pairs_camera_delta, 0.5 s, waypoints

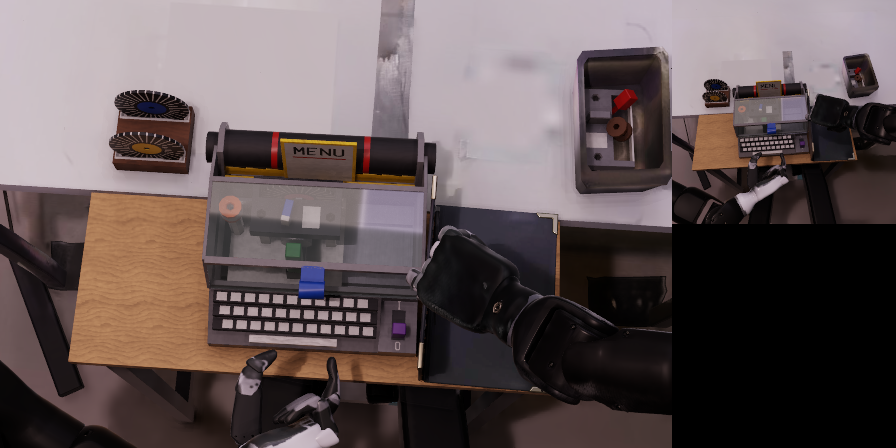R 119 76 1106, -8 29 95, -82 -56 11, 52, tips -29 85 163, -32 153 177, -34 100 113, -51 109 108, -70 116 101. L -41 151 1133, 0 -95 32, 96 9 25, 55, tips -11 98 154, -11 178 147, 8 124 97, 22 122 94, 44 125 93. Camera 1267, 0 -28 -96

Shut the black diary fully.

R: position x=-14 y=+30 z=+21 rotation rx=+3.4 ry=+5.4 rz=+2.1 grip=+6 thumb thumb_x=+0 thumb_y=+0 thumb_z=+0 index index_x=+0 index_y=-1 index_z=+0 middle middle_x=+0 middle_y=+0 middle_z=+0 | L: position x=+0 y=+0 z=+0 rotation rx=+0.0 ry=-0.1 rz=+0.0 grip=+4 thumb thumb_x=+0 thumb_y=+0 thumb_z=+0 index index_x=+0 index_y=+0 index_z=+0
